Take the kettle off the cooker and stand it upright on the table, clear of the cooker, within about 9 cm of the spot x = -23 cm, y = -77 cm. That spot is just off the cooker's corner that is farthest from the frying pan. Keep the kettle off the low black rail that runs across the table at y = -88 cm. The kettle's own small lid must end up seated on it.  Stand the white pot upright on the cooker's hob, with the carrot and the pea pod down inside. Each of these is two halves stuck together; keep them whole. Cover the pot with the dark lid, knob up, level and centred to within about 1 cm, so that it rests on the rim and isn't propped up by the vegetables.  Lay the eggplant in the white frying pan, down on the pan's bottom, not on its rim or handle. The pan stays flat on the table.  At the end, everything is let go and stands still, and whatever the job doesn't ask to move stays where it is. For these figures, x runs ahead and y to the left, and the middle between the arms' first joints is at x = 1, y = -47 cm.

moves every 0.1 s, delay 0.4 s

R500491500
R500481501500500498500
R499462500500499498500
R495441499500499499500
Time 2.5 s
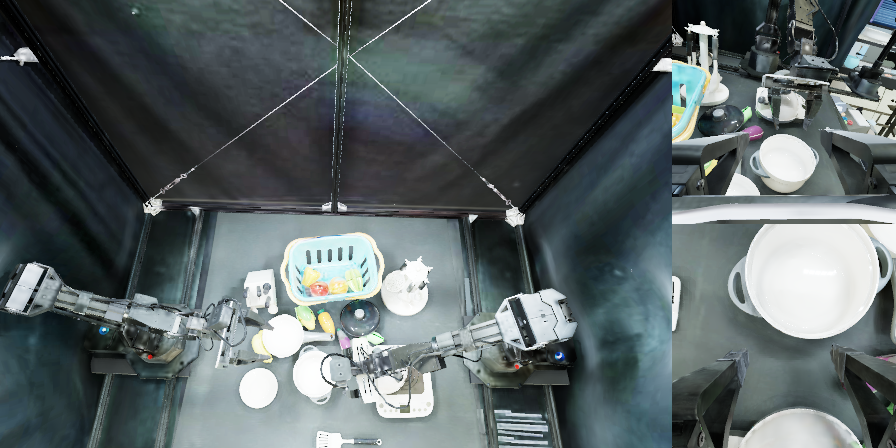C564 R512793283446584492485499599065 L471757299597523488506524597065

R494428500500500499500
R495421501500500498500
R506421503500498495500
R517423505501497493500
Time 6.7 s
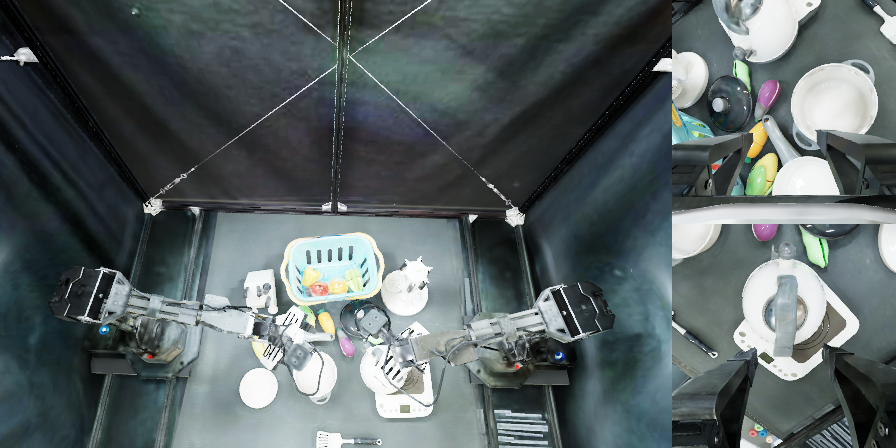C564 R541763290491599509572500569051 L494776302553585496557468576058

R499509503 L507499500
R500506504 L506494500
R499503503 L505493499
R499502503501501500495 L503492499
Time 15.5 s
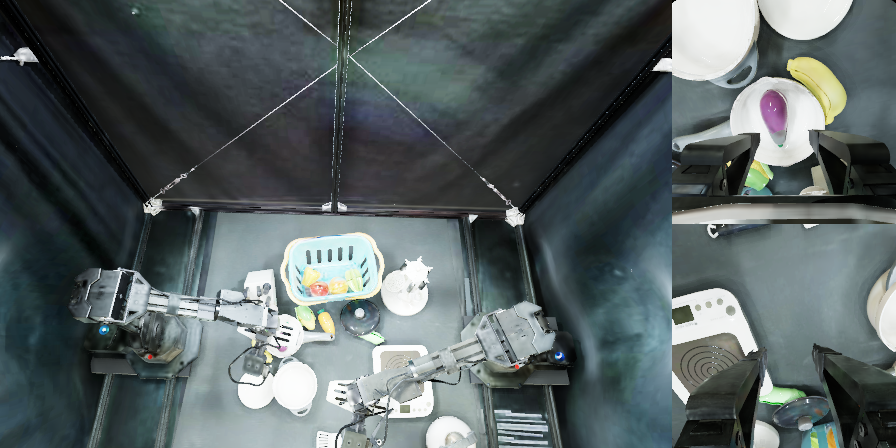C564 R516779273500600499401500511035 L466786306511599498596489475044

R483507506499495501500 L479493488500501491500
R492504500498498502500 L485495491501501494500
R496500499498499502500 L489497494501501496500
R498497499 L492497495
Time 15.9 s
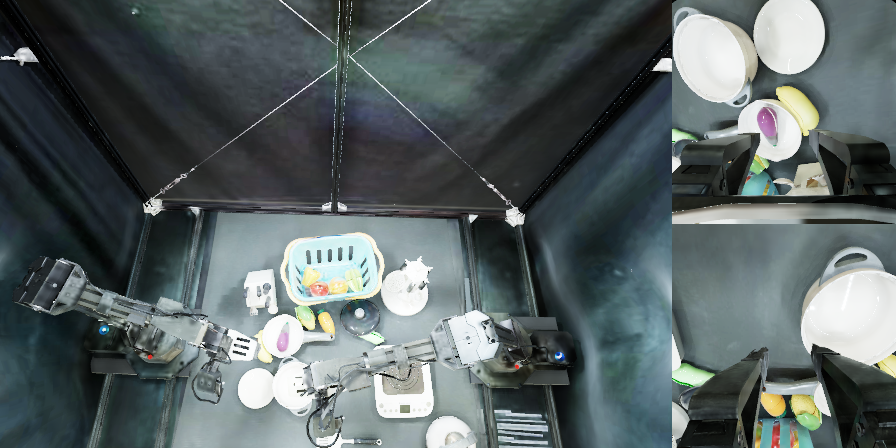C564 R498785280503600501401503486031 L452777298534594499591467475044

R500495499 L494499497
R501492499 L496501498
R501492499 L497501499
R501492499 L497502498
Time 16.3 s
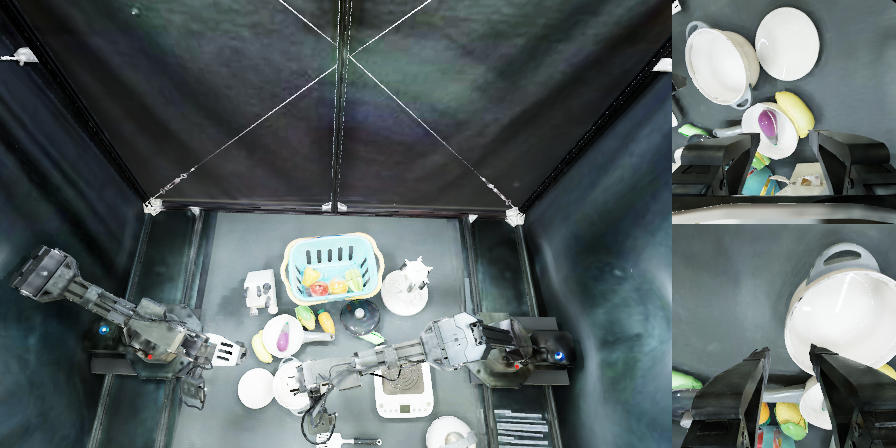C564 R496789281502600501401502484031 L449776295540592499588461473044

R501491499 L498501498
R501491500 L498501498
R501491500 L498501498
R501491500 L498501499
R501491500 L498500498
R501490500 L498501498
R500490500 L498501498
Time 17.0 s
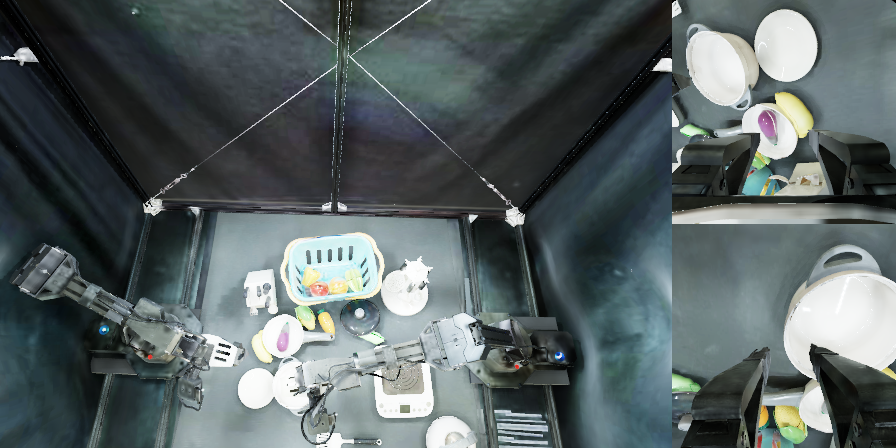C564 R496789280502600501401502484031 L448775295540592499588461473044

R501490500 L497501498
R501490500 L498501499
R501490500 L498500498
R501490500 L498501498
R501491500 L498501498
R500491500 L498501498
R499491500 L498501498
R499493501 L498501498
R500494500 L499501499
R500495500 L499501499
R500495501
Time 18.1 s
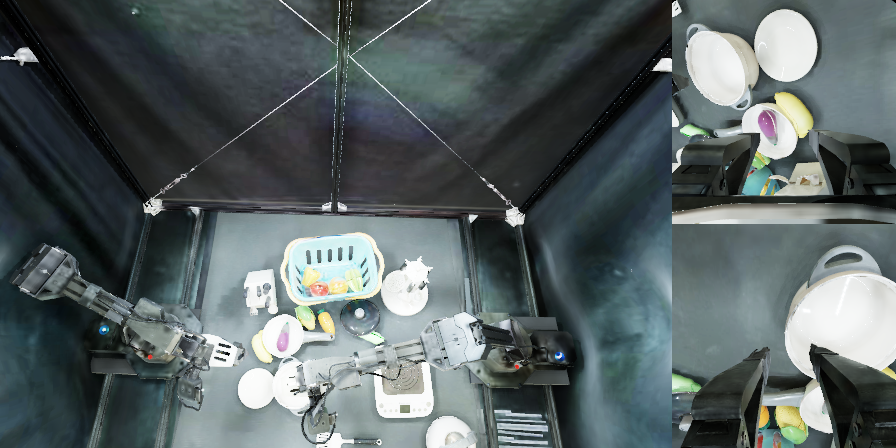C564 R496789280502600500401502484031 L448775295540592499588461473044

R500494500 L498501500
R499494500
R500494499
R500494499
R499494500
R499495500
R499495500
R499494500
R500494499
R499495500
R499498501
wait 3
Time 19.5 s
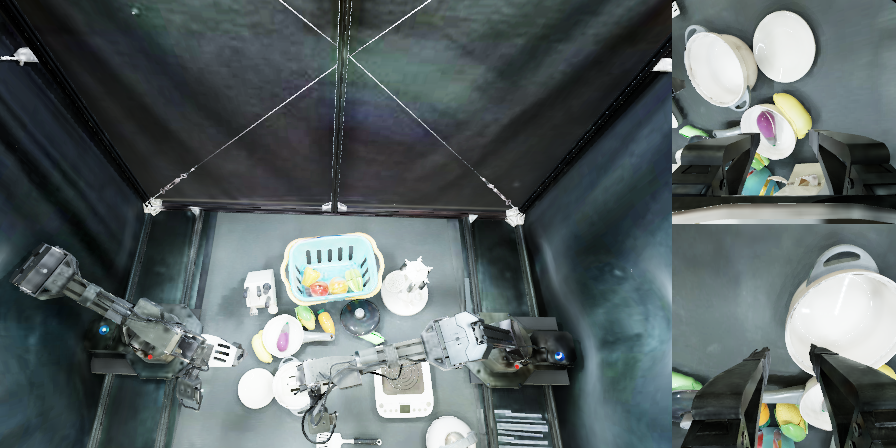C564 R496788280502600500401501484031 L448776295540592499588461473044

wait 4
R500509501
R500519502
R500527502
R501531501
R502530500
R503531501
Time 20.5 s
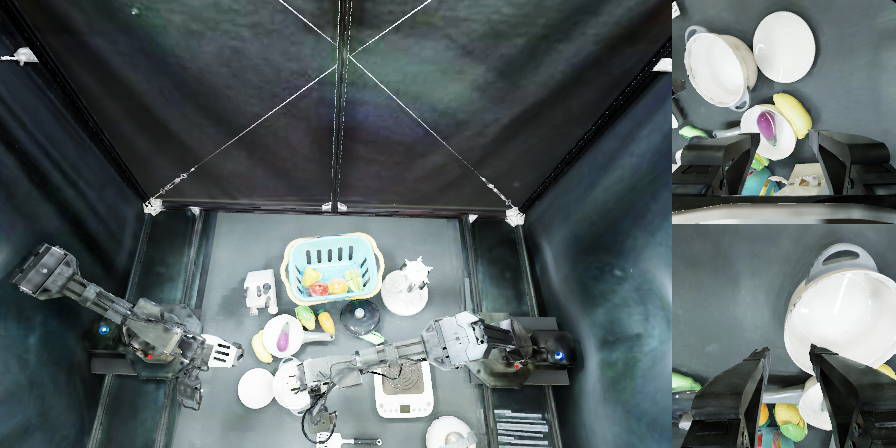C564 R496789281501600499401500484031 L448776295540592499588461473044

R504526500
R504522500
R503517500
R504516500
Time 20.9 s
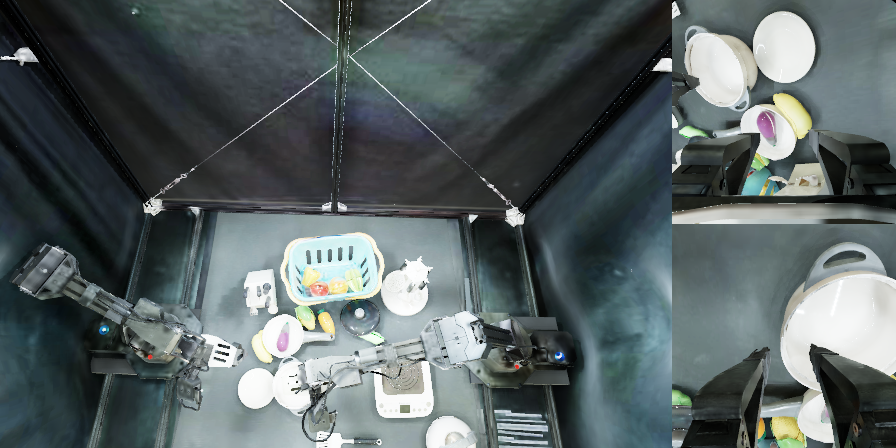C564 R495795281499600499401498484031 L448776295540592499588461473044

R504515500501500497470
R504514500501500497470
R504514500501500497484
R504514500
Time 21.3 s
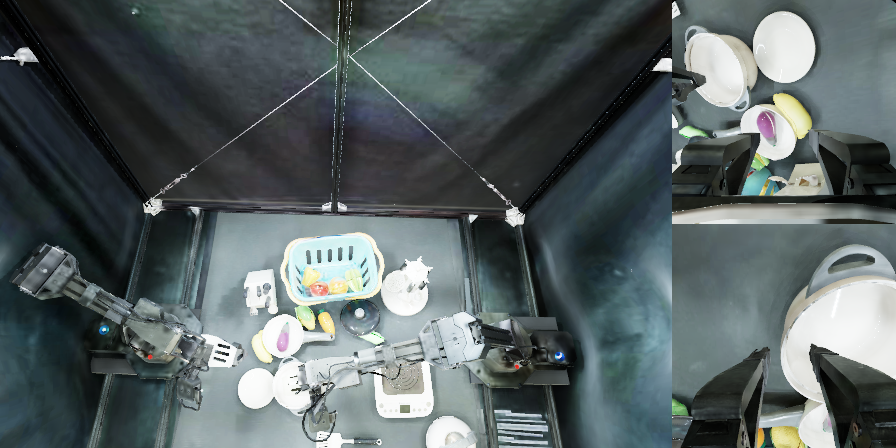C564 R495797281499600499401498484031 L448776295540592499588461473044

R504514499
R504513499
R505514499
R504514499
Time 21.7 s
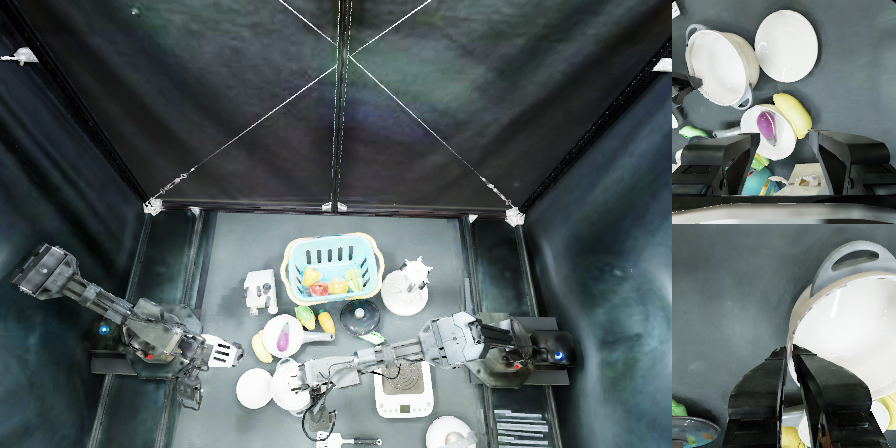C564 R495797281498600499401498484002 L448776295540592499588461473044

R505513499
R504513499
R504513499
R505513499
R504513499
R504513499
R504513499
R504513499
R504513499
R504503498
R504493499
R505472499
R504453498
R517441500500501502499
R531435500499502504499
R550453501499504505499
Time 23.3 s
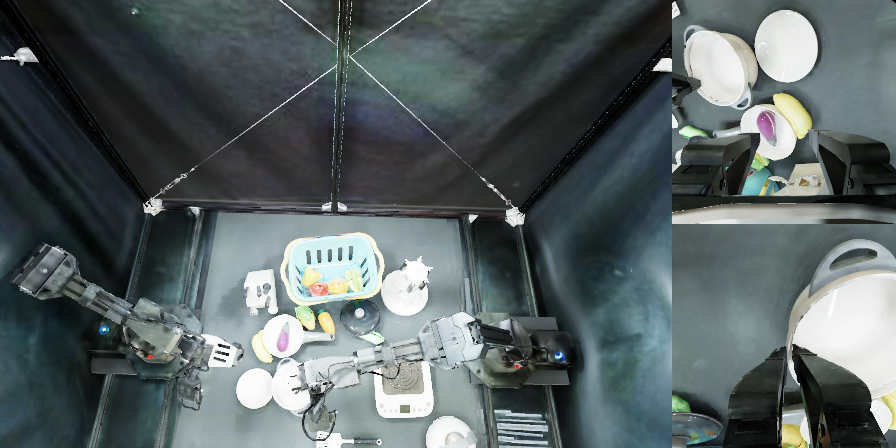C564 R496796282502600500401502484002 L448776295540592499588461473044

R565475503500505503499
R571490501499504503499
R573497502500504503499
R573500503500505503499
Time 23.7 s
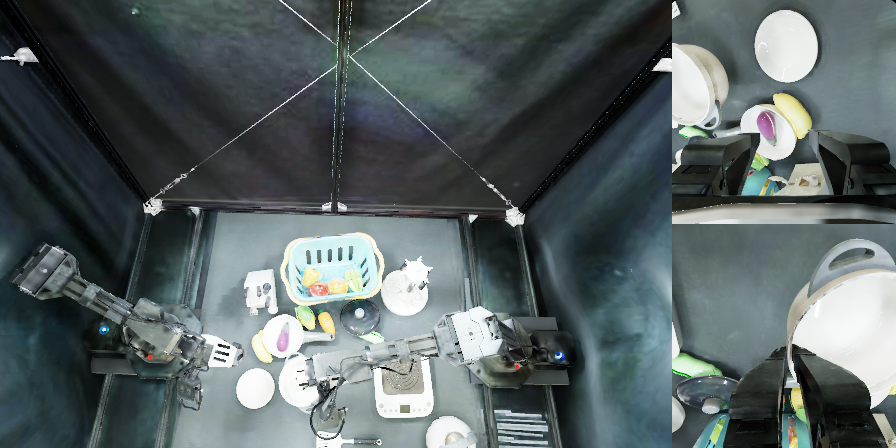C564 R506779284502600500401502487002 L448776295540592499588461473044

R573501503500505503499
R573502504500504502499
R573504504500504502499
R566512504500504501499
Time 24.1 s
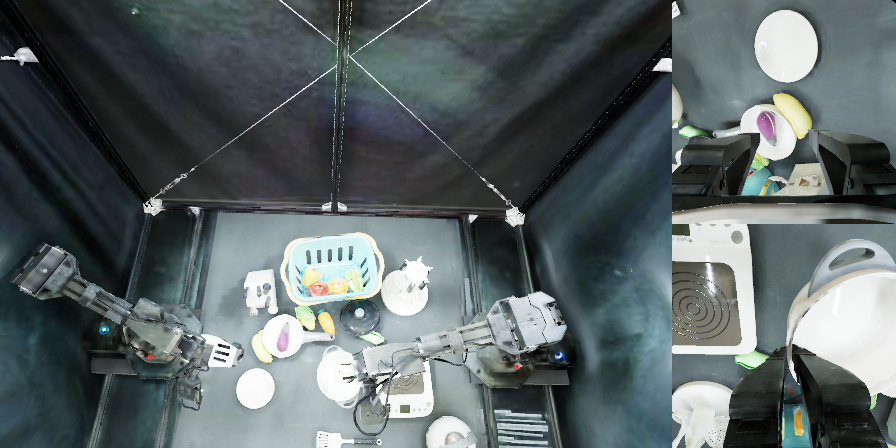C564 R532776285499600500400499494002 L448776295540592499588461473044

R559519504500503501499
R539526502
R522530500
R509527499
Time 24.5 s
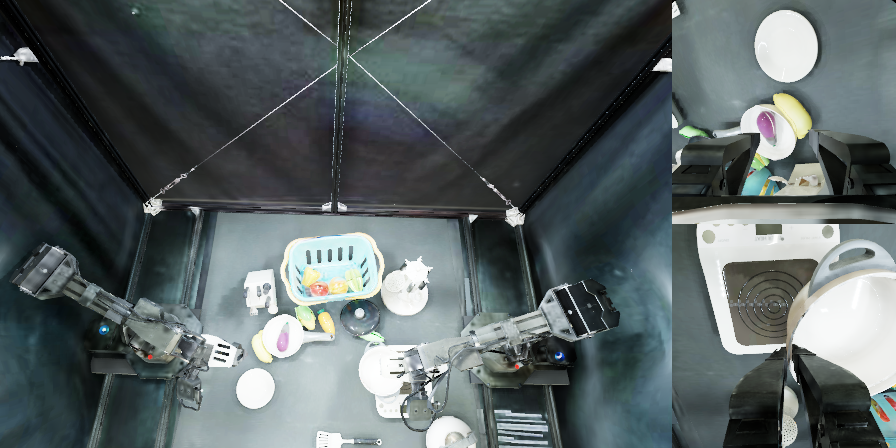C564 R557777287496600500400496500002 L448776295540592499588461473044

R504522500
R502517500
R501514499
R502511500
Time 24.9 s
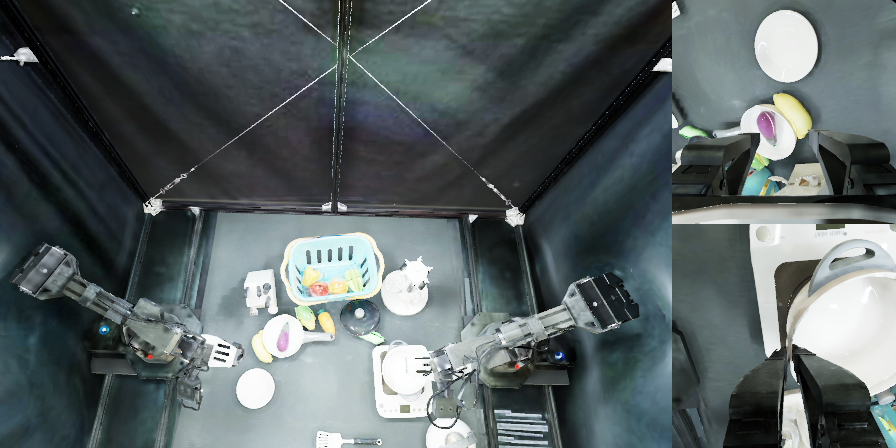C564 R567785288494600499400494501002 L448776295540592499588461473044

R502508500
R502507500
R502506500
R502506499
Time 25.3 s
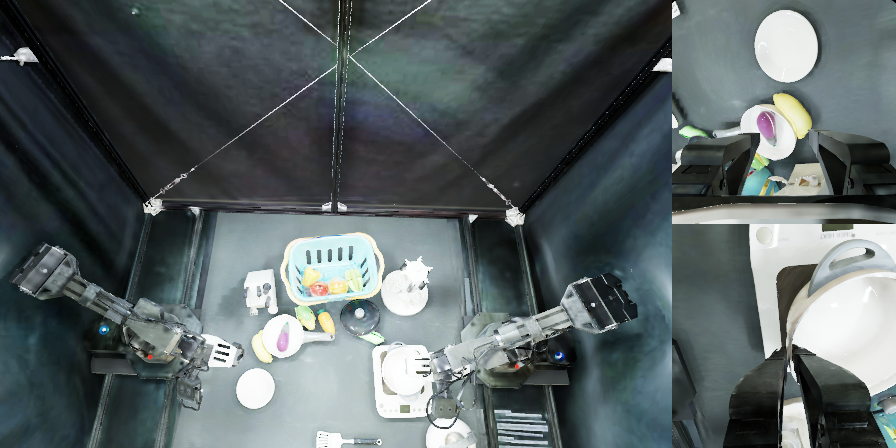C564 R567788288493600499400493501002 L448776295540592499588461473044

R502506499
R502506500
R502506500
R502506499
R502506500
R502506500
R502505499
R502506500
R502506500501501498524
R502505499501501498524
R502505499501500498516
R502505499
R502496500
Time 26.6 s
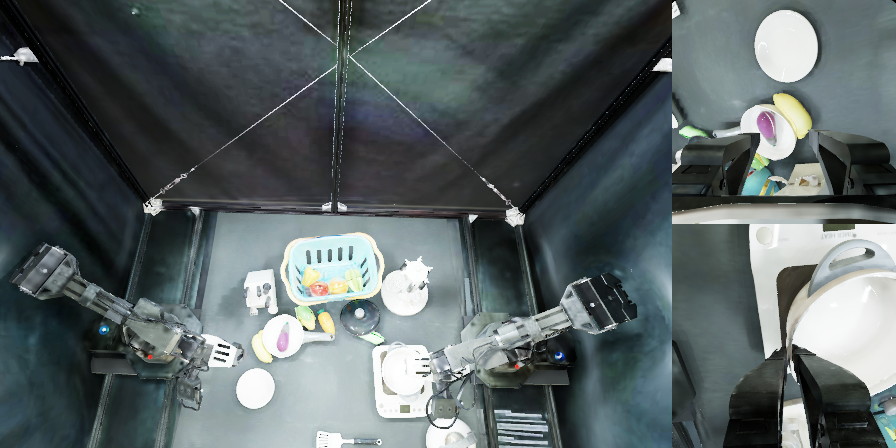C564 R567788288493600499400494502009 L448776295540592499588461473044

R502487500
R490473508502499498500
R478465515503498497500
R462476529505497496508
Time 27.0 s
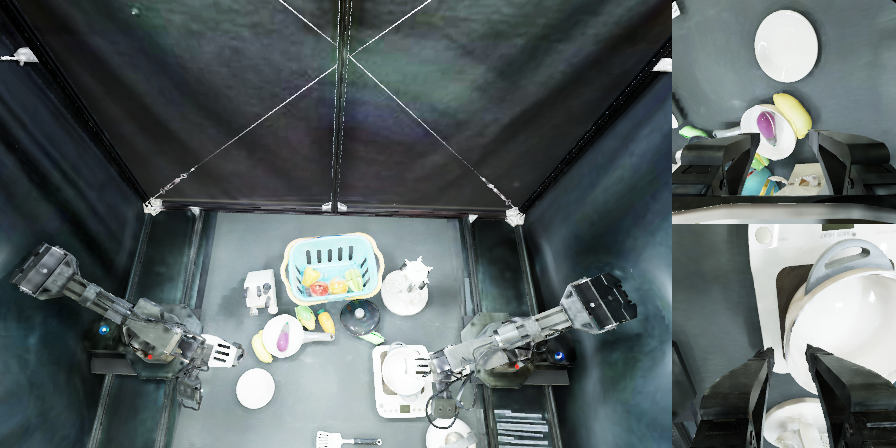C564 R567788288494600500400494502024 L448776295540592499588461473044

R452491539507496495508
R445503544508496494509
R443508544509495494506
R444510544509495494508
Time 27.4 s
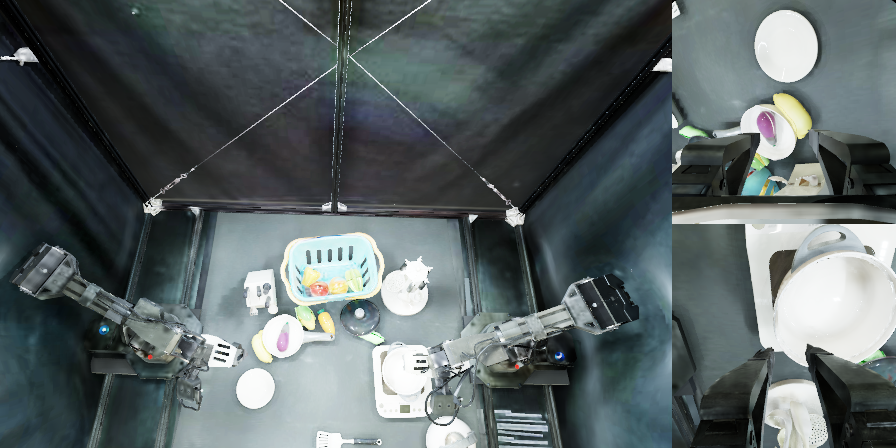C564 R562777292497600503400497498028 L448776295540592499588461473044

R444510544508495494506
R449511542507495495506
R453512539507496496500
R468517529505497497500
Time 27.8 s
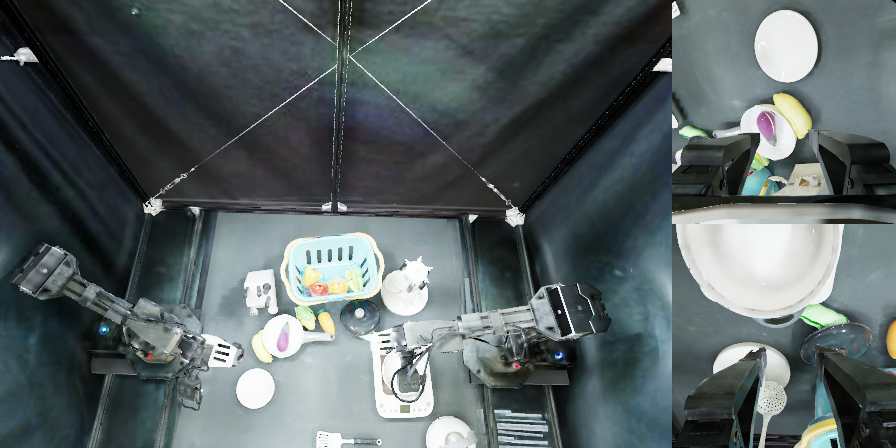C564 R543779307502599513400504491039 L448776295540592499588461473044

R480520520503498498500
R490518512
R494516508
R497511505
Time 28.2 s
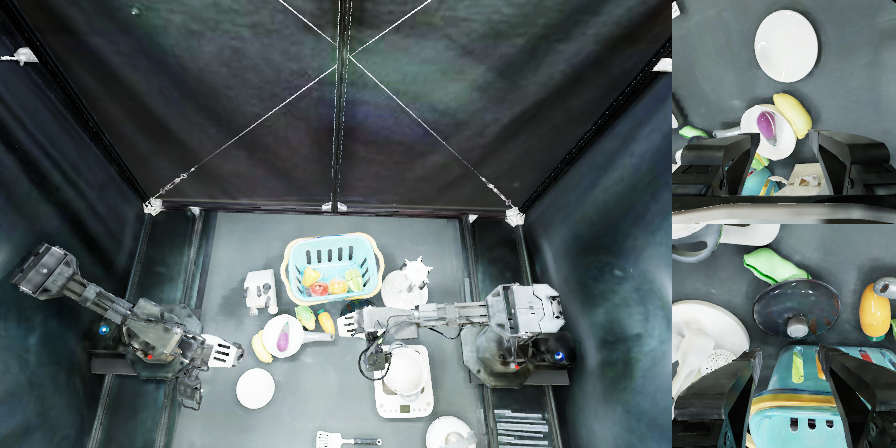C564 R527782320507598520401510487044 L448776295540592499588461473044

R499510504
R502508503
R502506502
R502505502
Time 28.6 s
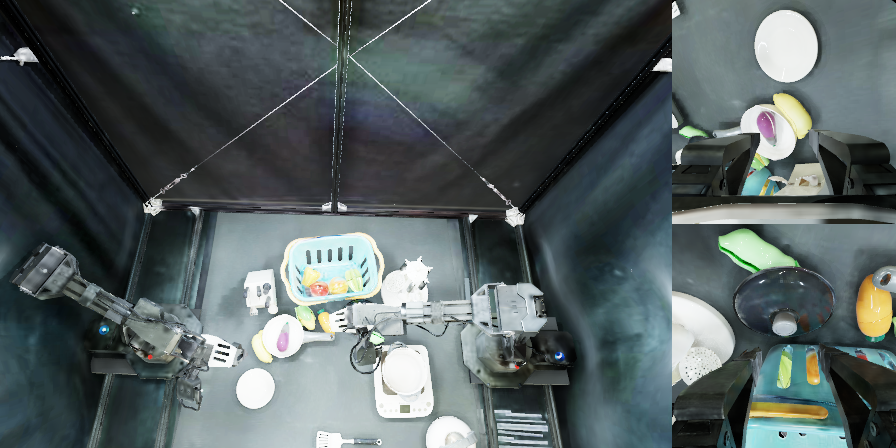C564 R524787323506598521401509486044 L448776295540592499588461473044

R502506502
R502506502
R502506502
R502506502
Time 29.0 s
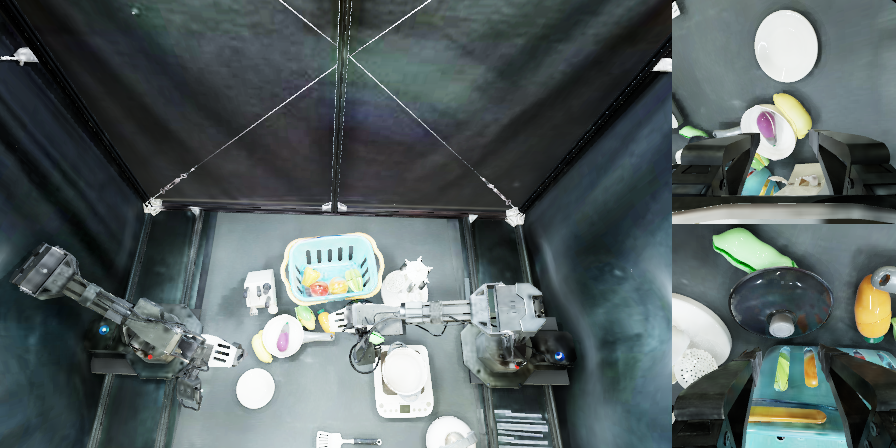C564 R524788323506598521401509486044 L448776295540592499588461473044

R502505502
R502505502
R502504502
R501502501
R501502501
R501502501
hold
R501502501
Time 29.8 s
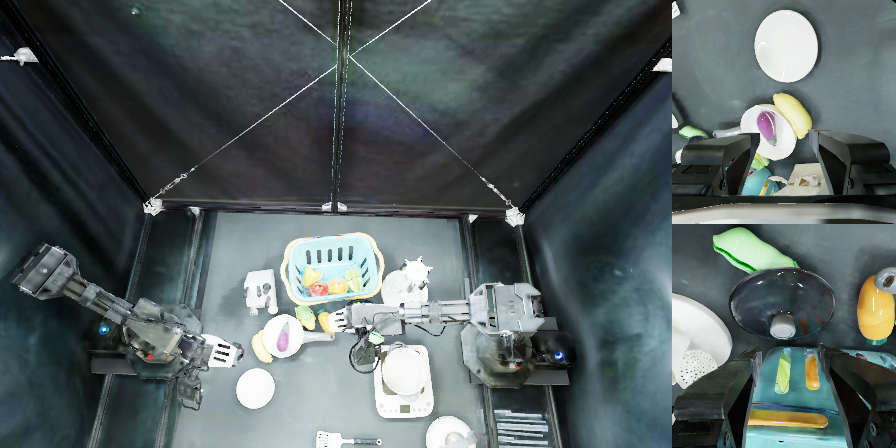C564 R525789324507597521402510486044 L448776295540592499588461473044

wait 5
R500509503502500500500
R498518506
R499524508
R501526508
R502522507
R501516505
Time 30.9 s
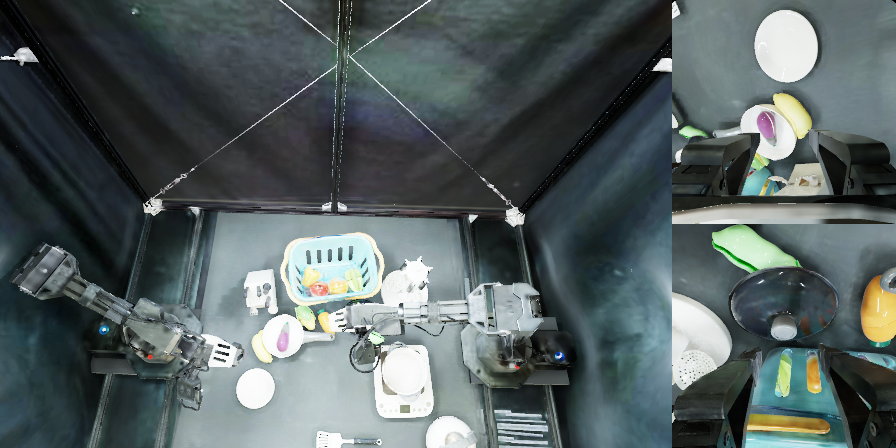C564 R525792325507597523402511485044 L448776295540592499588461473044

R500510503
R500506502
R501503501
hold
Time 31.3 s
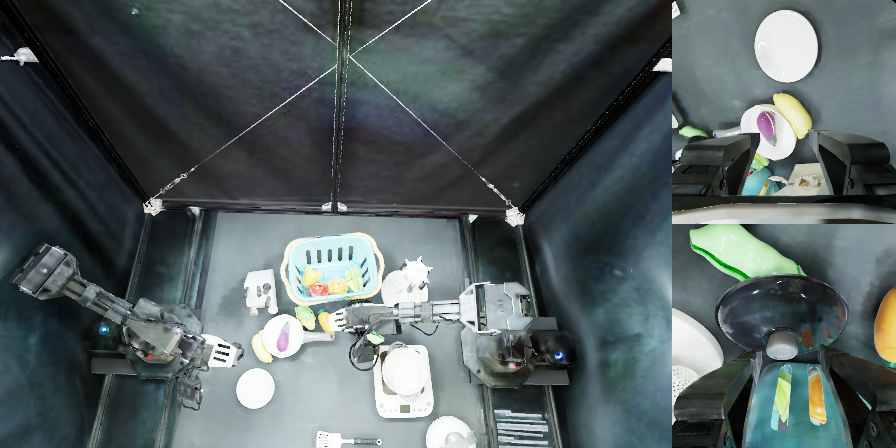C564 R525800327507597523402511485044 L448776295540592499588461473044

R500500500501501500460
R500500500501501500460
R500500499501501500470
R499500499500501500476
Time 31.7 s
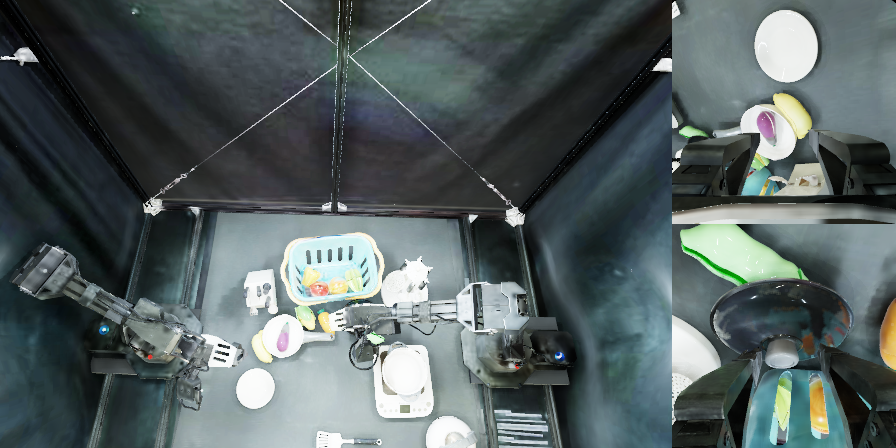C564 R525801328507597523402511485044 L448776295540592499588461473044

R500500498500501500476
R500500498500500500476
hold
R499499498
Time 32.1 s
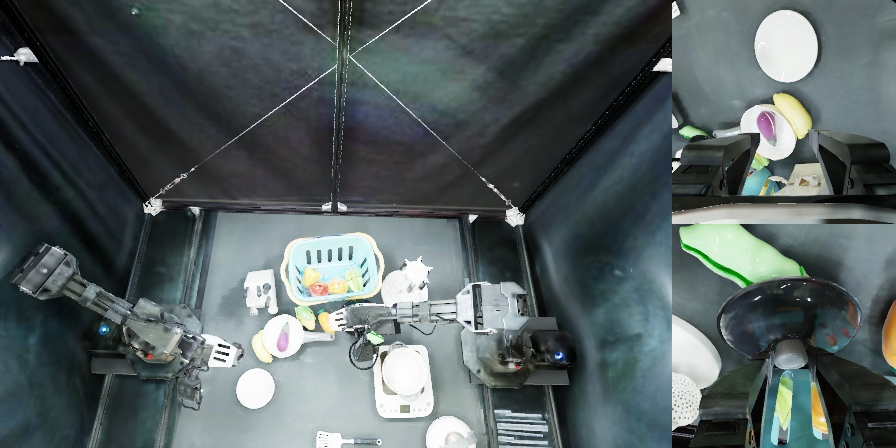C564 R525802328508597524402511485025 L448776295540592499588461473044

hold
hold
R499500498
R499500498
R499499498
hold
hold
R499500498
R499499499
hold
hold
R499499498
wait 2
R500491495
R501482491
R499466478502504502490
R495452467503508504490
R487456451507518505490
R481466441511527505490
R476483437514533504490
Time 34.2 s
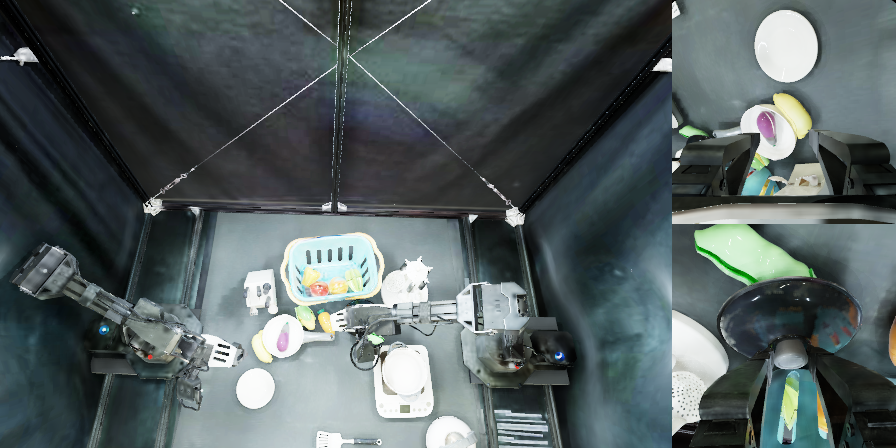C564 R527799326511596524402514489025 L448776295540592499588461473044

R475498438514534503490
R478517449512529503490
R482531458510524503490
R488533475505514502490
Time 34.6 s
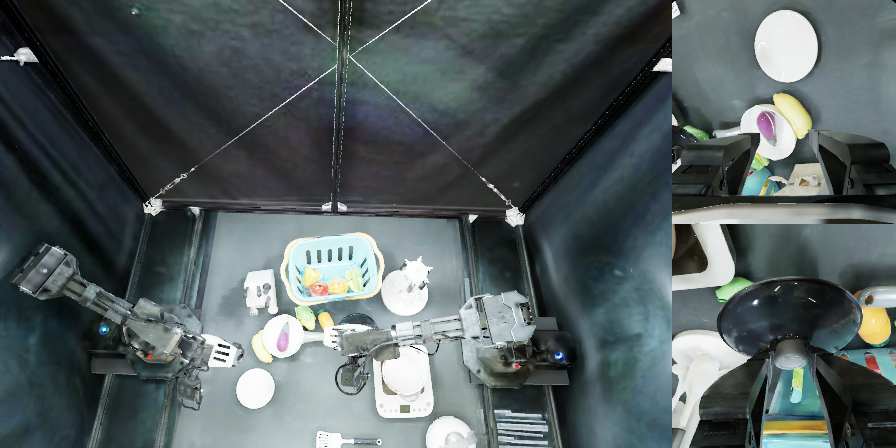C564 R522787307516593532403509522025 L448776295540592499588461473044

R492529488502506502490
R495520495
R495513497
R497508498
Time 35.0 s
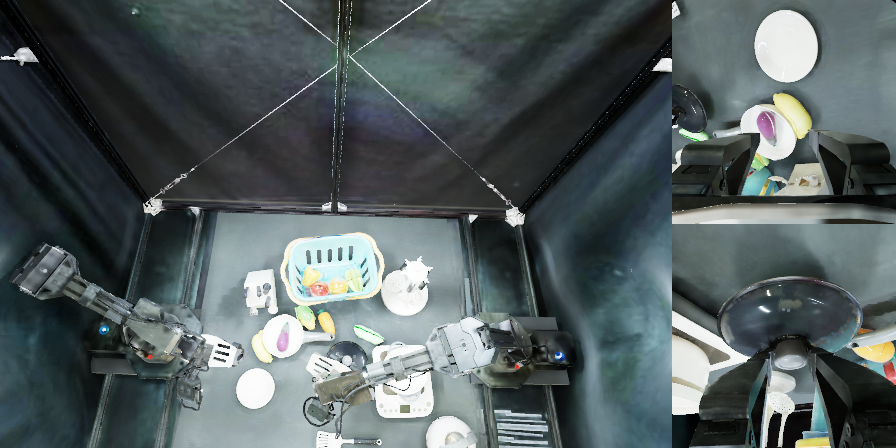C564 R517797292526589538415502552025 L448776295540592499588461473044

R498505499
R499502499
R500502499
hold
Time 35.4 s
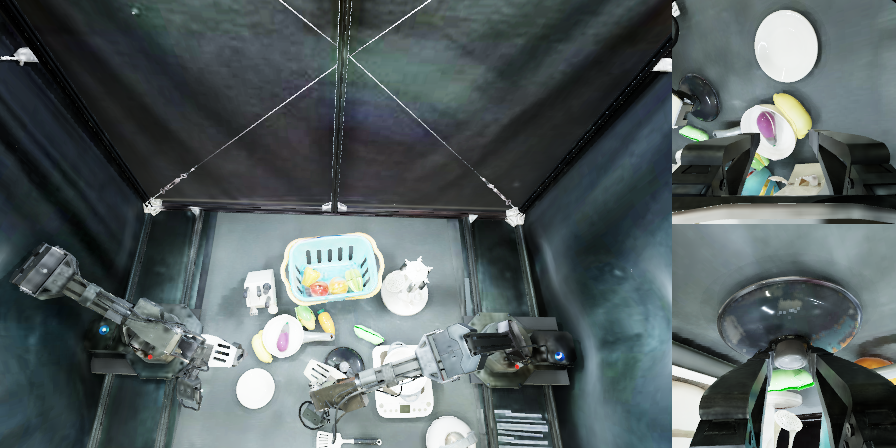C564 R515804292526589538416501554025 L448776295540592499588461473044

hold
hold
hold
hold
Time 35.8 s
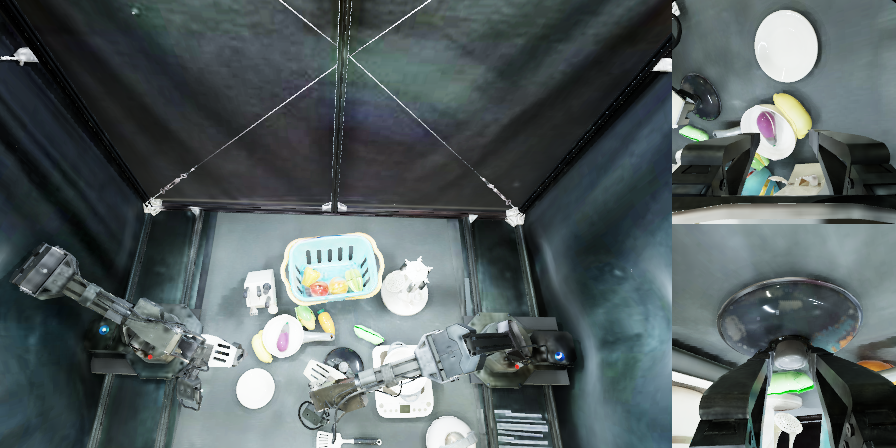C564 R515804292525589538416501554025 L448776295540592499588461473044

hold
R500500498
R500500498
R500500499499500500518
R500500499500500500518
R499499498500499500515
R499498499
R497488497
R496477495
R496457495498506505500
R498441494497512509500
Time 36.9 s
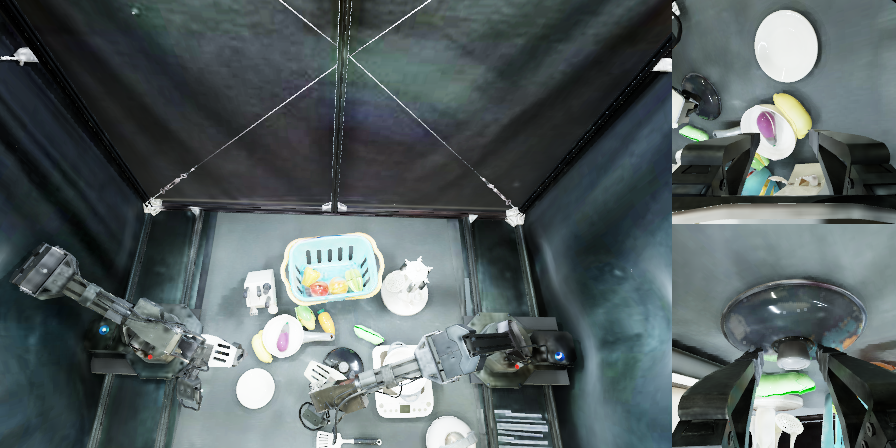C564 R516805291526589538416501554042 L448776295540592499588461473044

R504442502496523517500
R511454511495532523500
R516471521494537525500
R518482524494538525500
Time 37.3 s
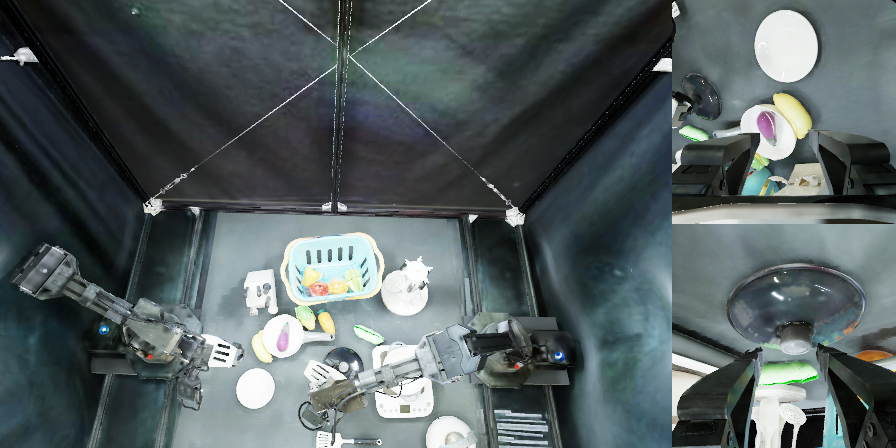C564 R516797290527589537419501559042 L448776295540592499588461473044

R520489523494537525506
R520492522495537525506
R520493522495537525505
R520495523494537525500
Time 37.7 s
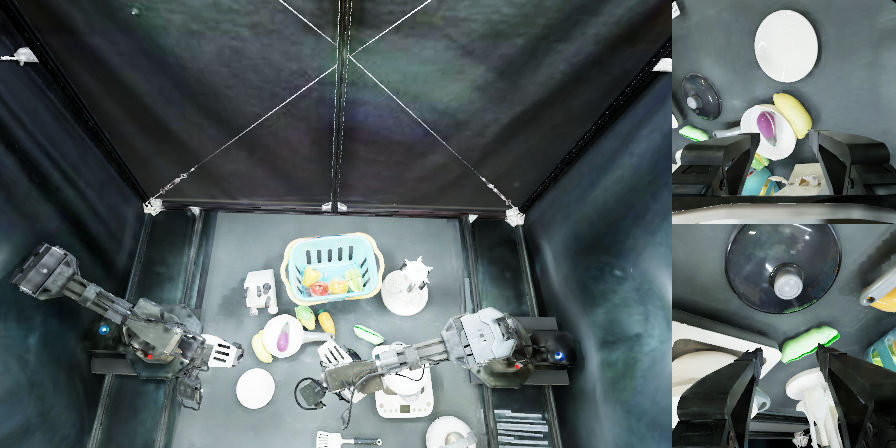C564 R522787295516596523453486587042 L448776295540592499588461473044

R519496523495537525500
R519497524495536524500
R515505522496529520500
R510512520497522516500
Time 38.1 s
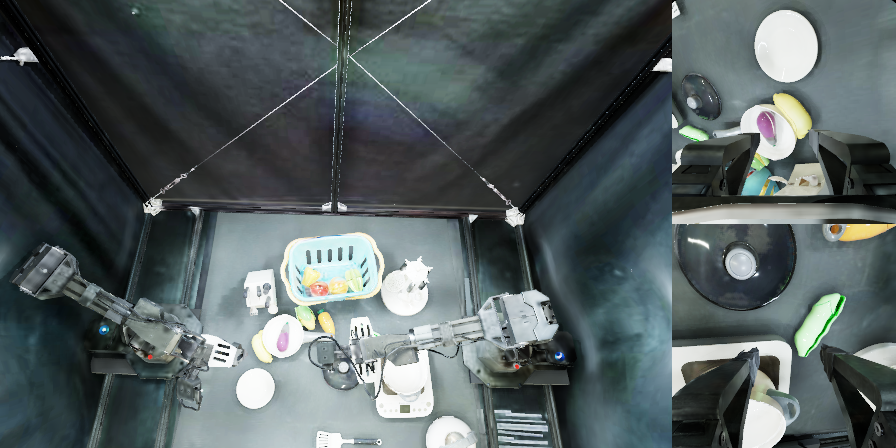C564 R530787302497599515503485599049 L448776295540592499588461473044

R503514515499513510500
R498513509500506505500
R496509505
R496508504
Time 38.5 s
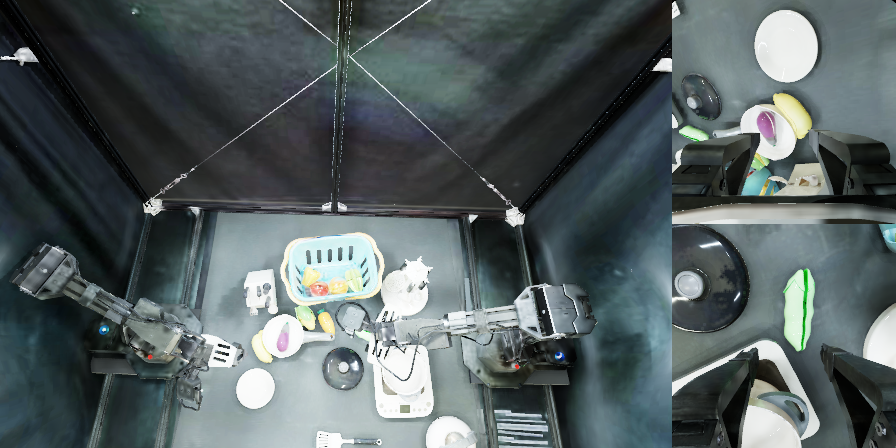C564 R536790310479597515544495590049 L448776295540592499588461473044

R498505504
R499503503
R499501503
R499501503
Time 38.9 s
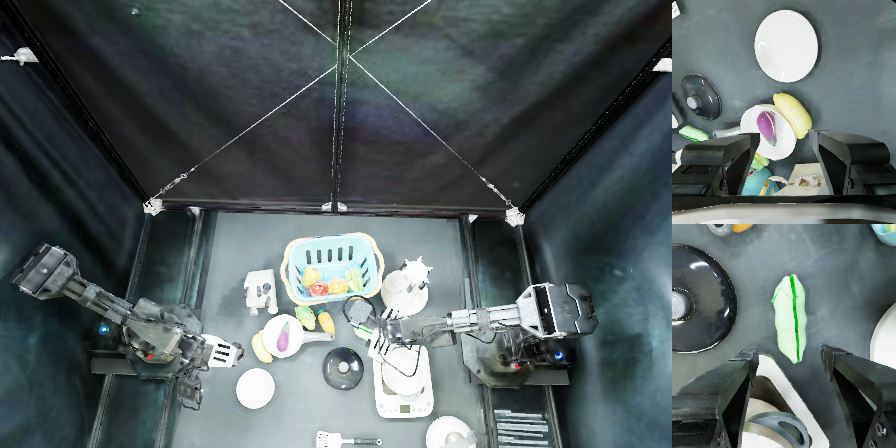C564 R535793311475596516548497588049 L448776295540592499588461473044

R499501503
R499501503
R499501503
R500501502
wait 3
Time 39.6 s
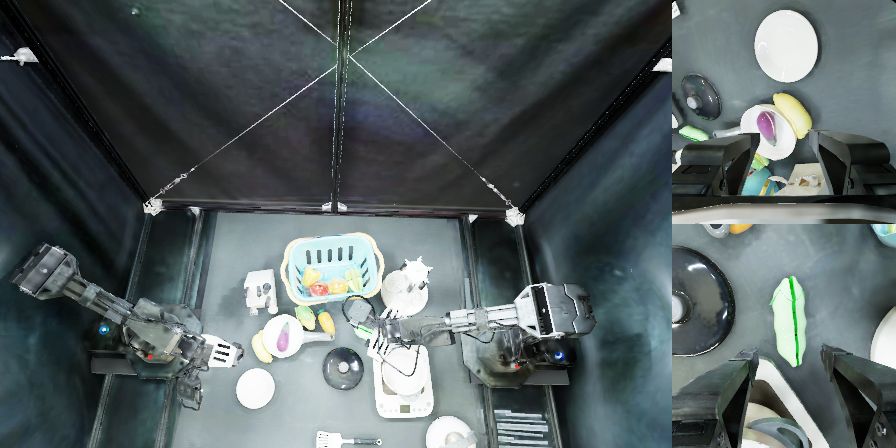C564 R535794312476596516548497588049 L448776295540592499588461473044

R497510502
R495519504
R494527506
R493529507500501501500
R494524505
R495517503
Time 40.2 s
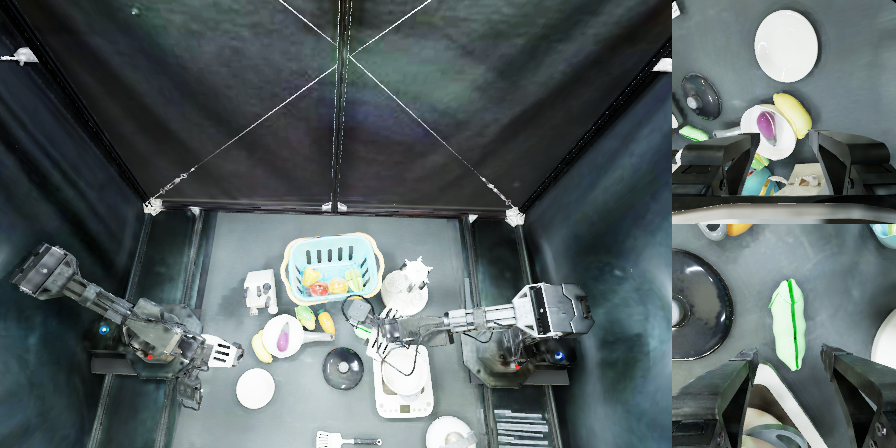C564 R534797313475596516548497587049 L448776295540592499588461473044

R497511502
R498507501
R499504501
hold
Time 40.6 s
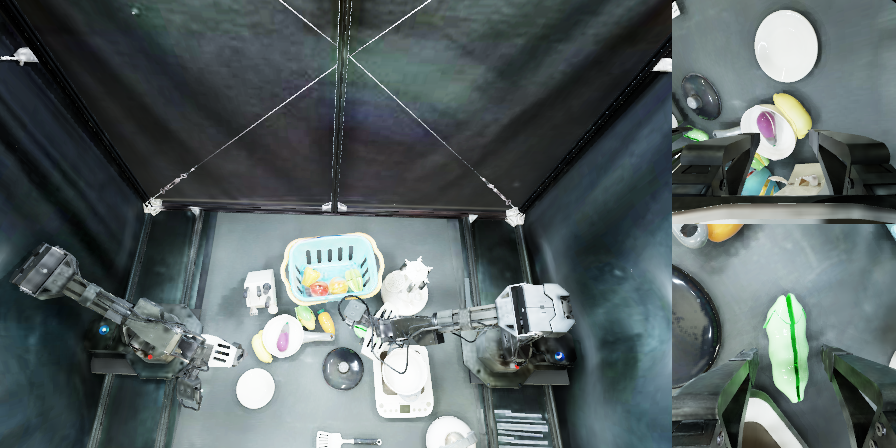C564 R532805315475595517549498587049 L448776295540592499588461473044

R500500500500500500460
R500500500500500500460
R500500500500500500465
R500499500500500500469
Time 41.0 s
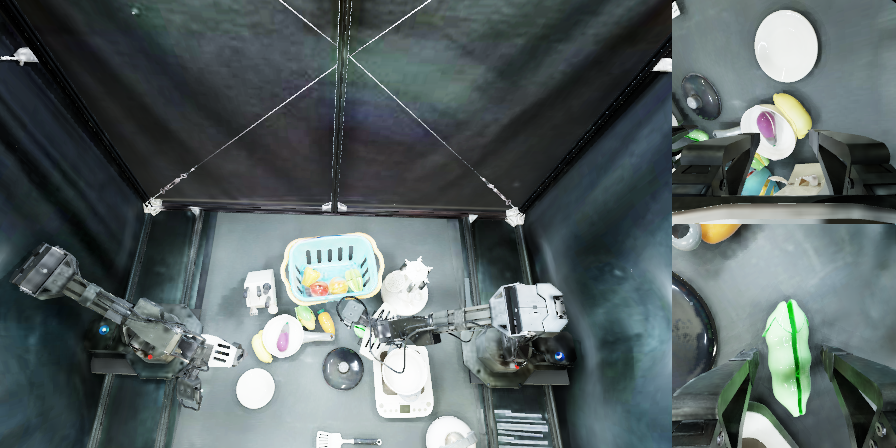C564 R532807315475595517549498587049 L448776295540592499588461473044

R500500500500500500469
R500500500500500500469
hold
hold
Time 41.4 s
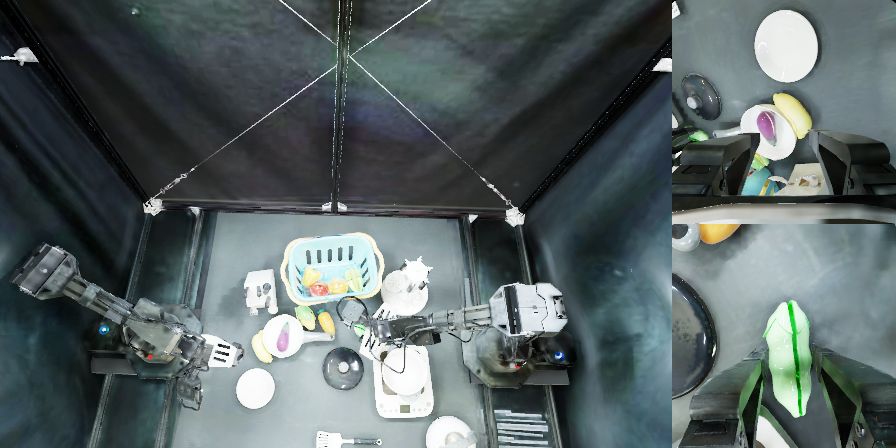C564 R532807315475595517549498587032 L448776295540592499588461473044

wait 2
R501490499
R503481498
R504460496
R502443495
R503430492500498503490
R504424489500497503490
R511432478501485501490
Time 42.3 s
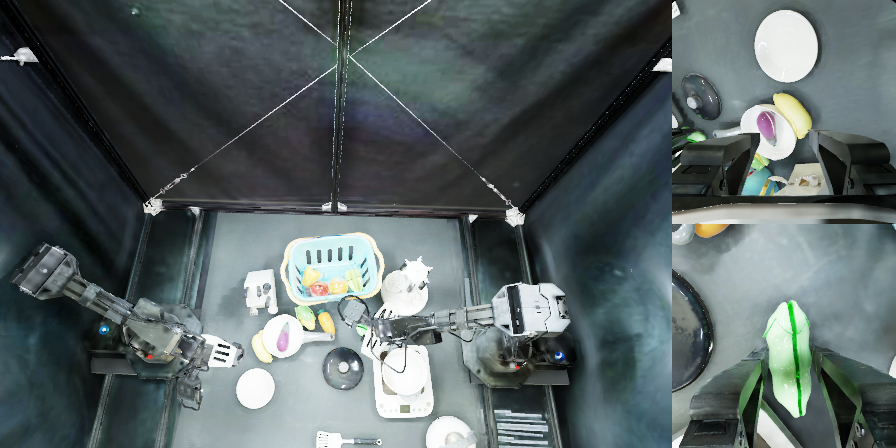C564 R534803315478596517550496586032 L448776295540592499588461473044

R516440469503473501490
R519460462504464500490
R519476461505461500490
R520490461505460499490
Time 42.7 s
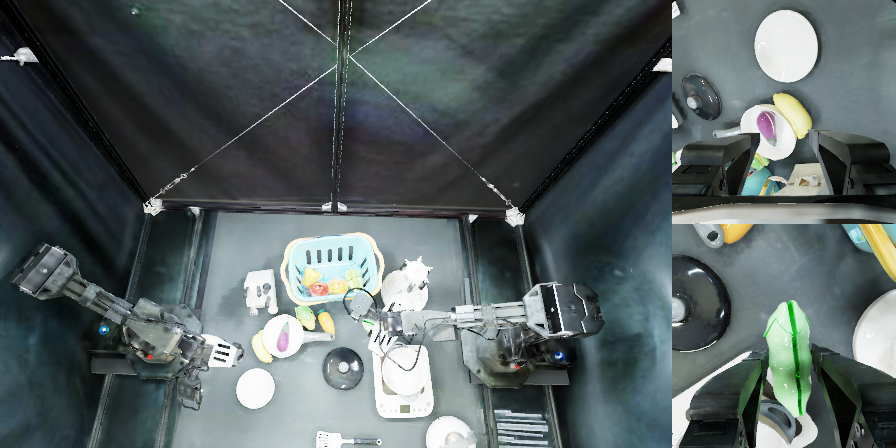C564 R537781313477596517545496589032 L448776295540592499588461473044

R522498462505459498490
R522508463505460498490
R522515465505461498490
R513525477503474499490
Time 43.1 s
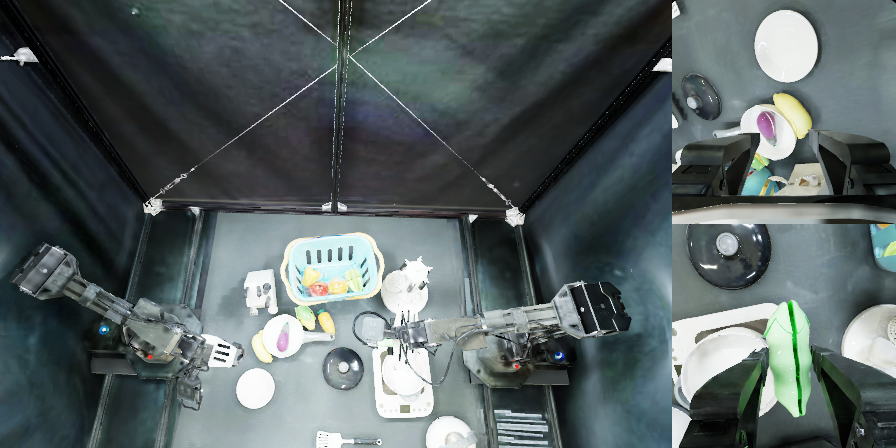C564 R544771300472595510500489599032 L448776295540592499588461473044

R505533488501486500490
R500538498500495500490
R499540501
R498536502
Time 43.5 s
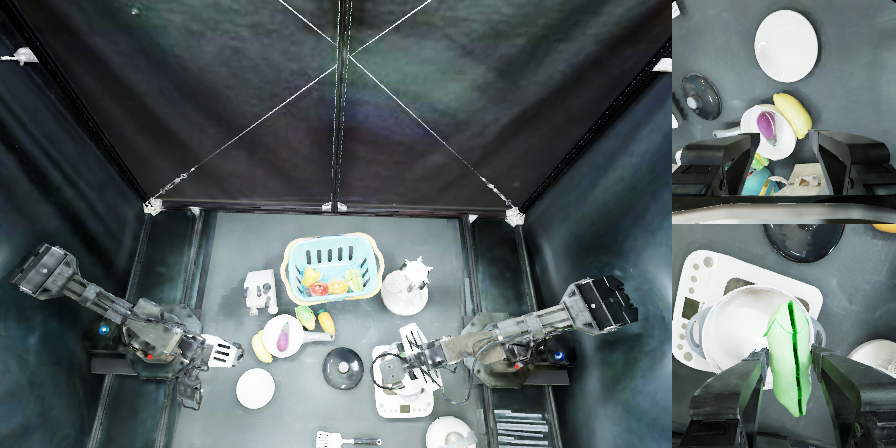C564 R551776289471596503456484589032 L448776295540592499588461473044

R498533503
R498525503
R499518502
R499513502
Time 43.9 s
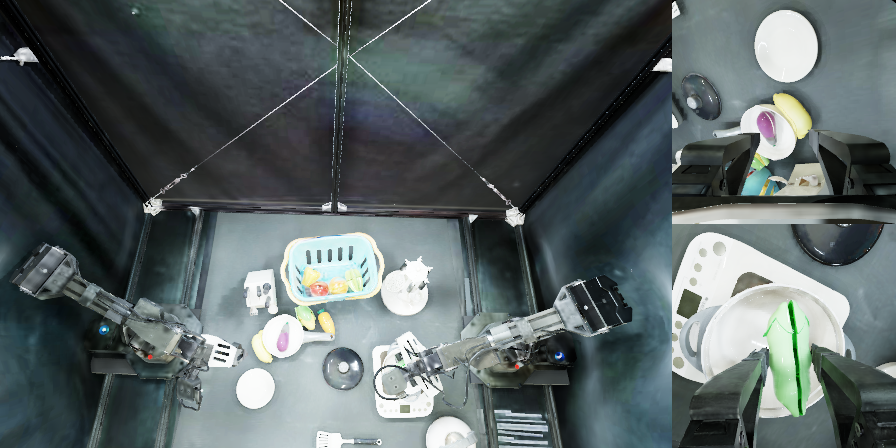C564 R551789289471596502453484587032 L448776295540592499588461473044

R500510501
R500506501
R501503500
R501502500
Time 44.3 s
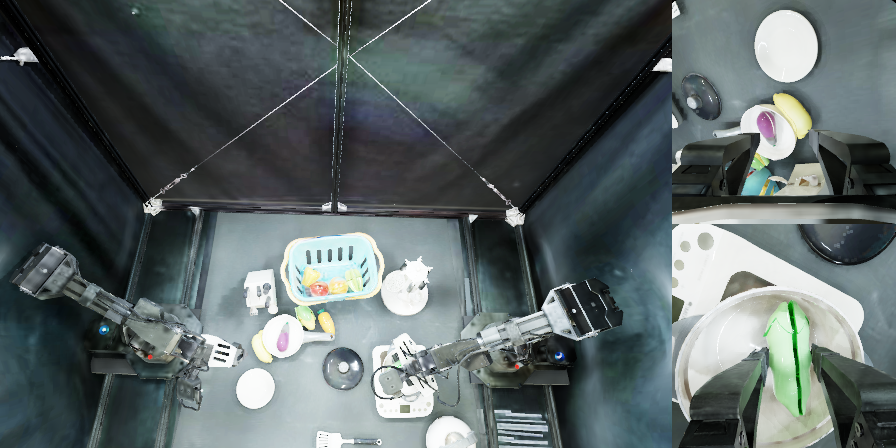C564 R550796290471596502452484586032 L448776295540592499588461473044

R501502500
hold
hold
hold
